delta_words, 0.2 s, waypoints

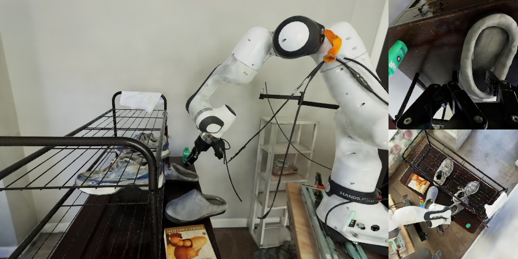R -10 413 871, -50 83 25, -19 18 -97, 48. Camera 510, 1 27 96, 100 -5 0

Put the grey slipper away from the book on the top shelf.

R left 2 down 3 tipaway 0 open 1
